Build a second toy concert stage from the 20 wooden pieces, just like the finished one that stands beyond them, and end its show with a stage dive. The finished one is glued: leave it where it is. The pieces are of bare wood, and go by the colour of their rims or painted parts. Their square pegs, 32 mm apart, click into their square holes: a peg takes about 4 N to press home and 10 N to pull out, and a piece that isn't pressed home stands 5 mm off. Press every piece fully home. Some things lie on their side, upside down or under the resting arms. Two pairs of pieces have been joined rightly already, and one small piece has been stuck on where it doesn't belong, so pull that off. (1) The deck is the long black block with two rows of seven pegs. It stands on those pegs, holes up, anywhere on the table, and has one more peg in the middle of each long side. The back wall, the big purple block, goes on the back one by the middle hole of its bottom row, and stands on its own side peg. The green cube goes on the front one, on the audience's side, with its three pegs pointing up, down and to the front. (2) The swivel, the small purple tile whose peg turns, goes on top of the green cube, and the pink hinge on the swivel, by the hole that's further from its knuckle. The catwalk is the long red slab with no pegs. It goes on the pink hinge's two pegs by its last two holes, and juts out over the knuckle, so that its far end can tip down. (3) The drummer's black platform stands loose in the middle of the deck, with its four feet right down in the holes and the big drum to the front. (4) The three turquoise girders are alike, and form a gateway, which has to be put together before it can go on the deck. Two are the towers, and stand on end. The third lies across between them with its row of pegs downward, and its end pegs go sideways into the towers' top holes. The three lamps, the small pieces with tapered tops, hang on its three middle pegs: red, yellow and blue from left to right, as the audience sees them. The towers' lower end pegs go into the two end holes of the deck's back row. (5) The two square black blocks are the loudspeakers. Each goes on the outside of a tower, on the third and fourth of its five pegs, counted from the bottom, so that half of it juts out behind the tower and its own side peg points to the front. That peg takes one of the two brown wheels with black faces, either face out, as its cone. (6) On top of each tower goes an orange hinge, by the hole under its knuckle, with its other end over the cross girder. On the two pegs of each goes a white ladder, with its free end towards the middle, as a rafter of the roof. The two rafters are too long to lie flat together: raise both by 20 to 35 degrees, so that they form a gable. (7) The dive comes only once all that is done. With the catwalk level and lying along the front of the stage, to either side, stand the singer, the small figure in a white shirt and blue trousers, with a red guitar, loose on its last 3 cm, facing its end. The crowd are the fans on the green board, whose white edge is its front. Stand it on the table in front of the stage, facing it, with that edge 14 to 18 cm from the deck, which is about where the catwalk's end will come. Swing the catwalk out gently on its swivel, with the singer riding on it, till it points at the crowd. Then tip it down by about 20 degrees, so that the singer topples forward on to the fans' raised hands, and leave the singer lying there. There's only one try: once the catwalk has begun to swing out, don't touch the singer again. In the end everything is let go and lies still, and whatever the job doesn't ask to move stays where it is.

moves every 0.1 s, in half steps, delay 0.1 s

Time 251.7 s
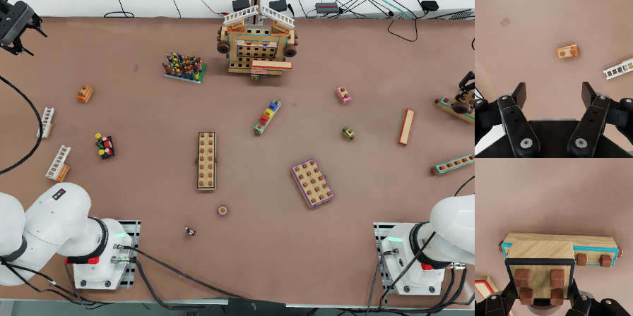C571 R710744391471590467585508448064e674628324 L334687411509599514449516415070e365595290

R498510504490500484490
R502510502490500482490
R508508500490500480490
R514510500492500482490
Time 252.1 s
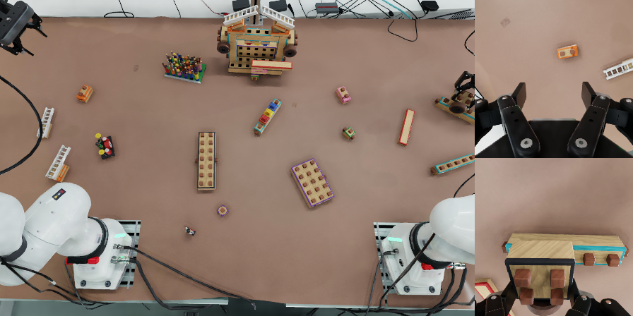C571 R707745392474590464585504448064e672629326 L334687411509599514449516415070e365595290

R518512498494500486490
R520512498496500488490
R522512498496500490490
R522508500496500490490
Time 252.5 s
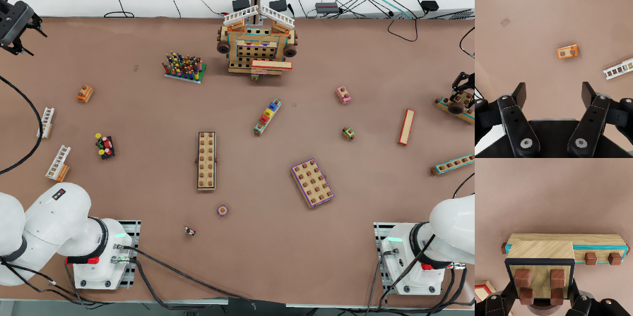C571 R706746392476590462585501448064e670629326 L334687411509599514449516415070e365595290

R520506502498500490490
R520504504498500490490
R520504504498500490490
R514504504498500492490
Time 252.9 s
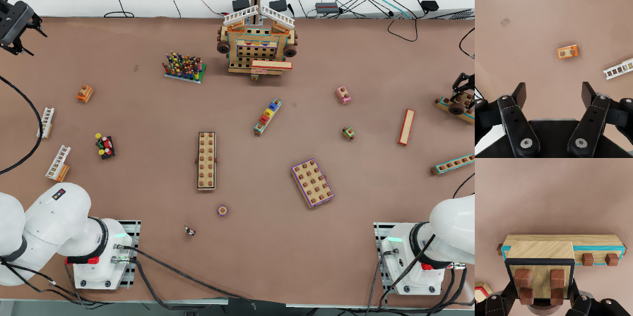C571 R708746391478590461585498448064e670629327 L334687411509599514449516415070e365595290

R508504506
R502504504
R498502504
R498504502
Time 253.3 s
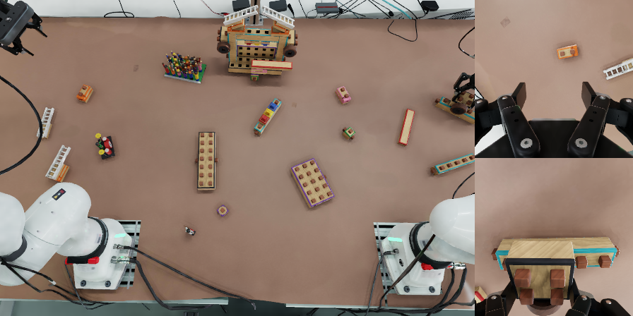C571 R709746392480590461585496448064e670630327 L334687411509599514449516415070e365595290

R498504500
hold
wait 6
R500504498
R500504498
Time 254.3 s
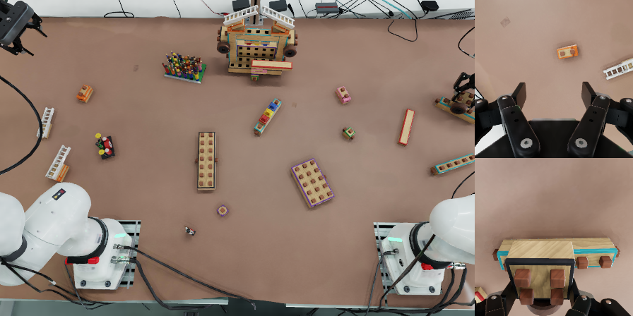C571 R709746392480590461585496448064e671630327 L334687411509599514449516415070e365595290

R502504500
R504504500
R508506500
R510506502
R512506502
R514506502
R516506502
R516506502
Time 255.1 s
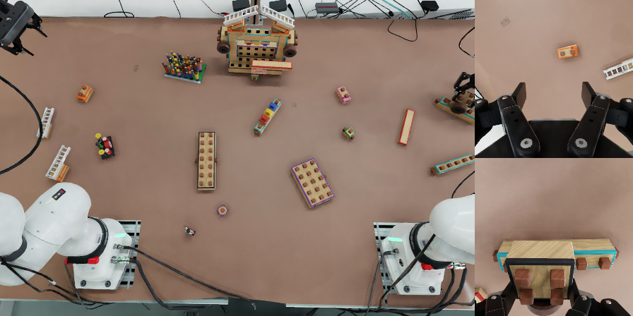C571 R710746392480590461585496448064e671631327 L334687411509599514449516415070e365595290

R518506500
R516504502
R514496504
R512494504
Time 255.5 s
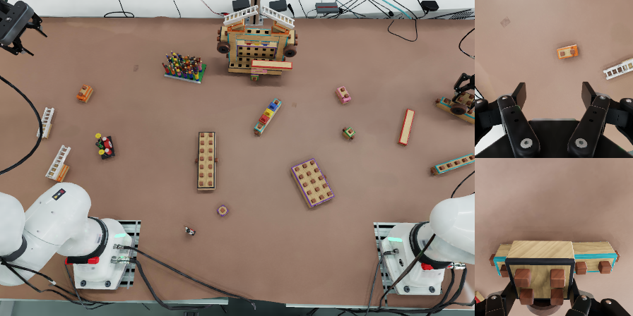C571 R711748392480590461585496447064e672632328 L334687411509599514449516415070e365595290

R512494502
R512494502
R512494502
R510494502
R508496500
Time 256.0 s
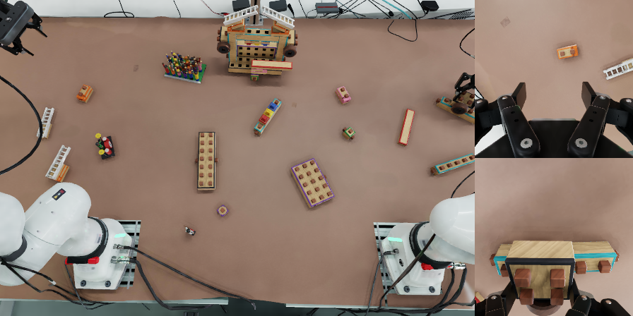C571 R712748393480590461585496447064e672632328 L334687411509599514449516415070e365595290

R504496498
R502496498
R500496496
R500496496
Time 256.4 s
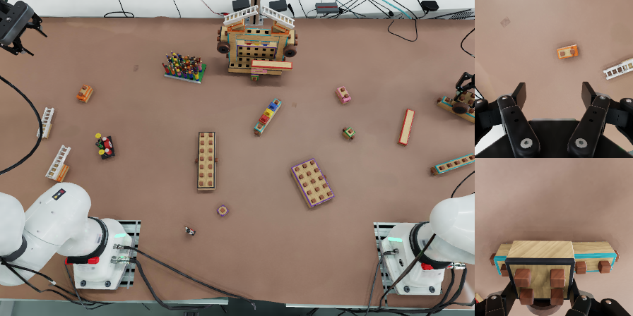C571 R712748393480590461585496447064e672633328 L334687411509599514449516415070e365595290

R500496496
R500496496
R498496496
R498496498
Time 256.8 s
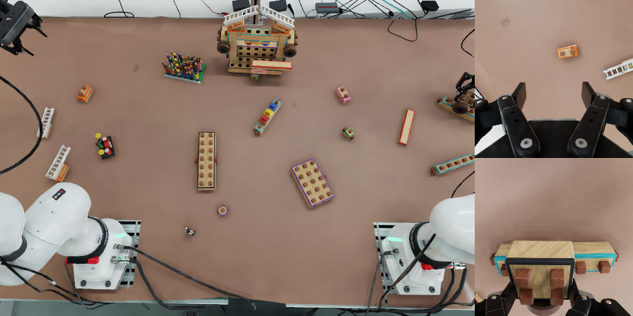C571 R713748393480590461585497448064e673633328 L334687411509599514449516415070e365595290

R496496498
R496496498
R498498498500500502490
R500500500500500506490
R500502500500500510490
R500504502502502512490
R500510502502504512490
